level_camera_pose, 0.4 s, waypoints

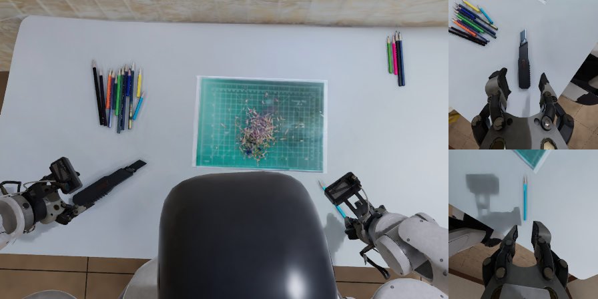R 284 1226 56, -19 95 24, 82 2 57, 29. L -314 1219 109, 56 75 35, 53 0 -85, 61. Camera 1313, 0 99 16, 100 0 0
R571806264481595524582502557029 L422805277556575535553500415061

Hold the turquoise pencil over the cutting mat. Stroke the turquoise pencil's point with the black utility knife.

done
